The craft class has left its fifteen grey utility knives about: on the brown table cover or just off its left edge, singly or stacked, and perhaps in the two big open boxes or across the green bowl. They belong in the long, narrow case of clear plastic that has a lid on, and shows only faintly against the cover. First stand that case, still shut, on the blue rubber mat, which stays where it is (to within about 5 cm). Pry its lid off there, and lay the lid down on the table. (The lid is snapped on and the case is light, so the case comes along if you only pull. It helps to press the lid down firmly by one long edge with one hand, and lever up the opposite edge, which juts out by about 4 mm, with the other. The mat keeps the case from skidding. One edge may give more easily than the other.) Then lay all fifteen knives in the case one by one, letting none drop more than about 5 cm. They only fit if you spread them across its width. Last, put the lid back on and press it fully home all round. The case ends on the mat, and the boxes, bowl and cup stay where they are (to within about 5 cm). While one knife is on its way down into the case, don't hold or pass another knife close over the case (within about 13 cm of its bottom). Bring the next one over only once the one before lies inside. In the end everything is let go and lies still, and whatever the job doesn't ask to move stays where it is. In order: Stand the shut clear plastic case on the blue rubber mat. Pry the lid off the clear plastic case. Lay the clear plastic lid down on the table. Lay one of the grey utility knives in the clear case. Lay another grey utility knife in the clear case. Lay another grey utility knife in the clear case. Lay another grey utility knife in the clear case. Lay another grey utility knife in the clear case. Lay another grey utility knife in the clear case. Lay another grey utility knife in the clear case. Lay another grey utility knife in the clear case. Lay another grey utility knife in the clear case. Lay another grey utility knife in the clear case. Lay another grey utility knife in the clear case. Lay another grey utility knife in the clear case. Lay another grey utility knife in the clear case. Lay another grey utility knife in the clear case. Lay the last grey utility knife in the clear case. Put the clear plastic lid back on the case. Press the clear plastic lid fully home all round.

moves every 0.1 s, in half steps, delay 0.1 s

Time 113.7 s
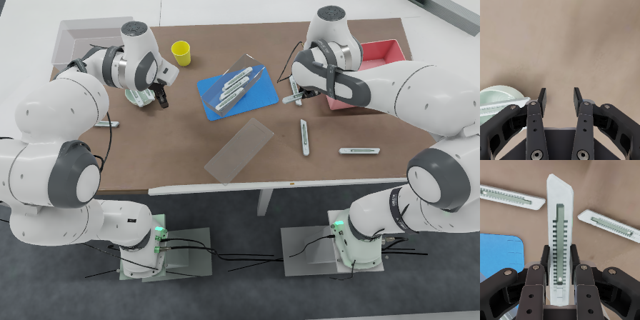C568 R548720402499600500537501407022e596617297 L420730399497600499536500407041e402619291

R409524564498492496490 L439502483502516492500
R411524564498492496490 L439502483502516492500
R413524564498492494490 L439502483502516492500
R415524565498492492490 L439502483502518494500
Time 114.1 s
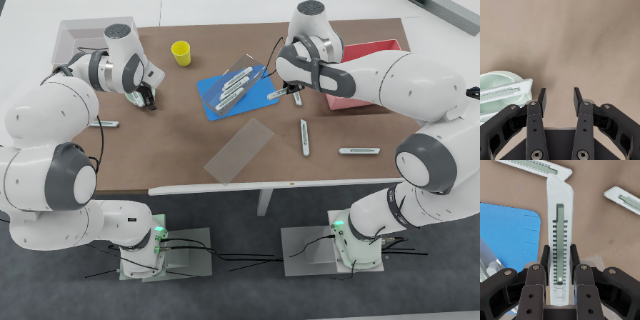C568 R534720407497600500544502410022e593619306 L409730398497600499529499404041e400619288

R417524565498492492490 L437502483502518494500
R415526565498492492490 L437502485504518494500
R417526565498492490490 L435502485504518496500
R417528565498492490490 L433502485504518496500
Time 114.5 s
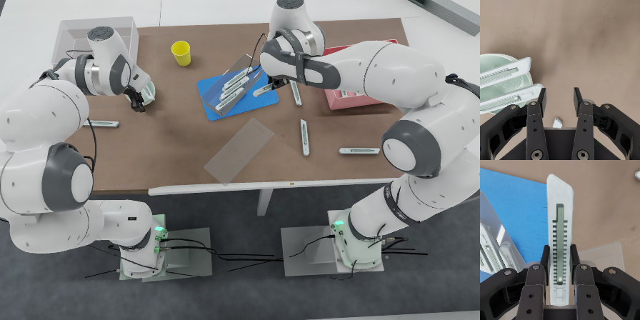C568 R521720411496600500551502414022e588622315 L399731396499600498522499403041e399619286

R415528567500492490490 L433502485504518496500
R415530567500492492490 L431502485504518498500
R415530567500492492490 L431502485504518498500
R415532567500492492490 L431502485504518500500
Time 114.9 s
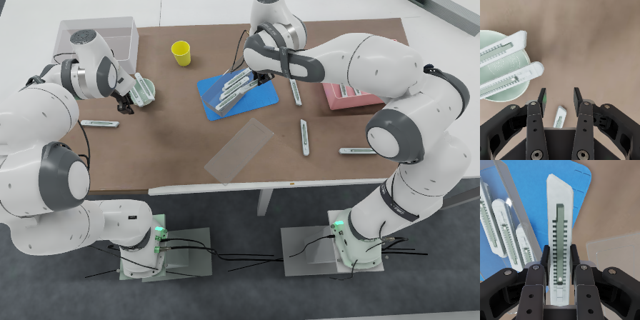C568 R508720416496600499558502419022e583626324 L388732394500600498515498401041e398619285

R415532569500492492490 L431502485504518500500
R415538569500490492490 L429502485504520500500
R415544571500488492490 L429504485504520500500
R429556565502492492490 L429504485504520500500
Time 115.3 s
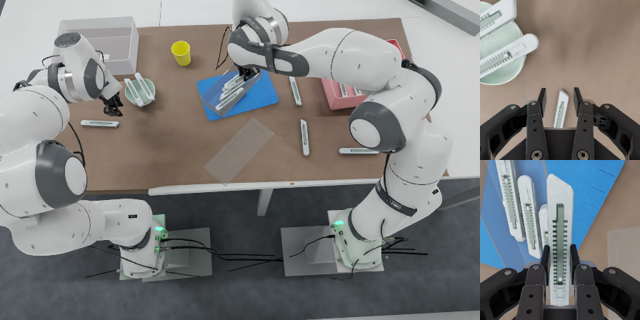C568 R495719421496600499564501423022e576632333 L378732392500600499508499400041e396619285

R443566560502496492490 L428506487502520500500
R466578551502500492490 L430514487502520500500
R486582541502502492490 L432520489502522500500
R498578536502502490490 L442538494502516500500
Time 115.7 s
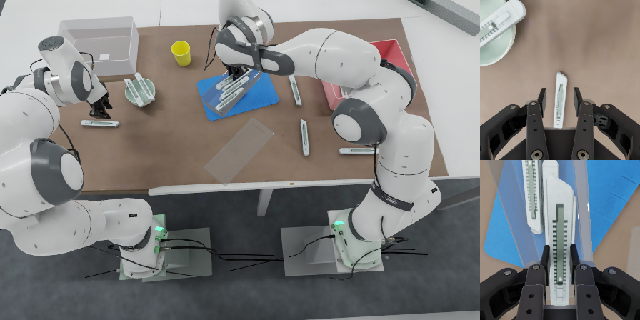C568 R486724424496600498567501426022e571640339 L367733390500600499500499400041e395619285

R503572534504504492490 L450554498502512500500
R501566534506504492490 L468568501500508500500
R501564534506504494490 L482574505500506500500
R503560532506504494490 L490562506
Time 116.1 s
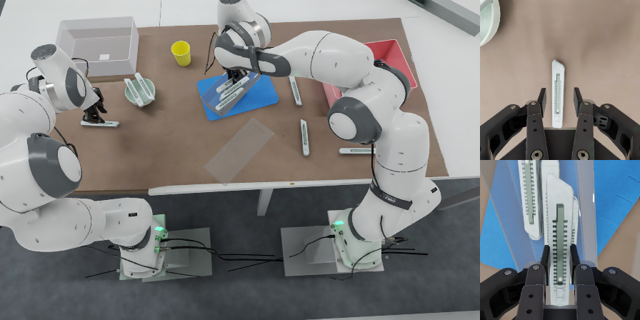C568 R486730425497600497567499426022e569642341 L361739389500600500496500400041e394619287

R505562532506504494490 L494552508
R505566530506504492490 L496544508
R507560530506504492490 L496532506
R507562528506504492490 L498528506
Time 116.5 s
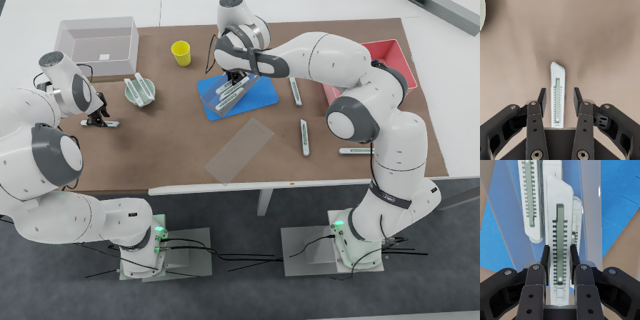C568 R485733425497600496567499426022e569643342 L361746389500600499496499400041e393619292

R507562528508504492490 L498526506
R507562528508504492490 L498526506
R509562526508504492490 L498528506
R509564524506504492490 L498528506
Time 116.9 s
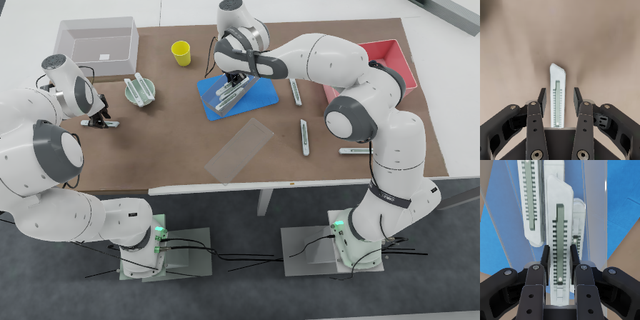C568 R485736426497600497567499426022e568644343 L360748389499600499495499400041e393619294

R511564524506504492490 L498528506
R511560524506504492490 L498526506
R511554524508504492490 L500520506
R511548524508504492490 L500514506
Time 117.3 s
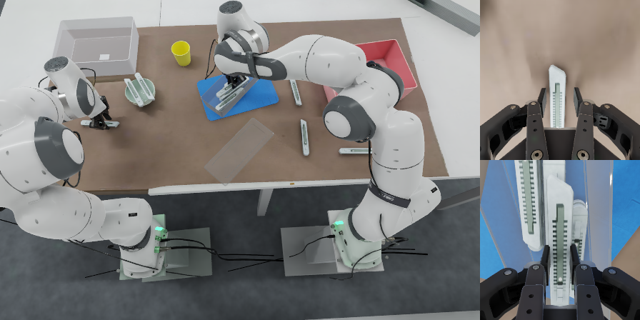C568 R485739426497600496567499426022e568645344 L360751389499600499495499400041e393620296

R511544524508504492490 L500512506
R511542522506504492490 L500510506
R511542522506504492490 L500510506
R507538518506504494490 L502510506
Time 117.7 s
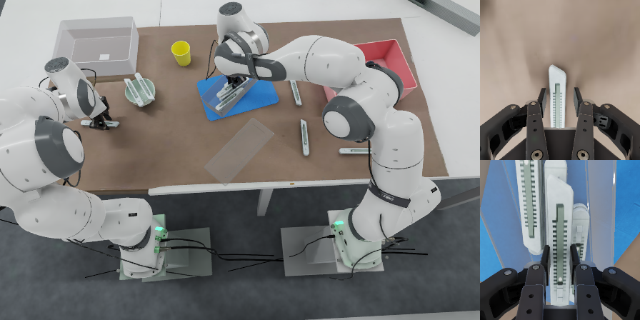C568 R485740427498600498567499426022e568646344 L360751389499600499494499400041e393620296

R503528512504504496490 L502508504
R502514506 L502504504
hold
R500490502 L502498502
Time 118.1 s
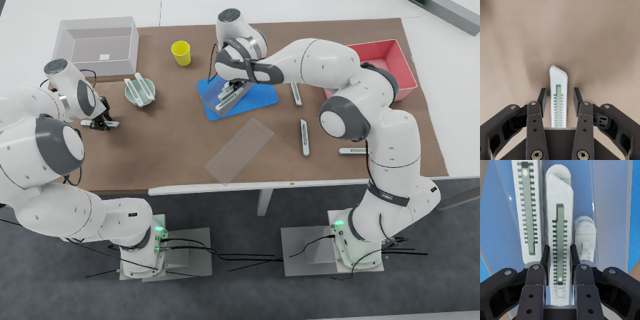C568 R486746429501600500566499425022e566648345 L360753389500600500494500400041e392620297

R500490502 L502496502
R500490502 L502496502
R500492500 L502496502
R502492500 L502496502
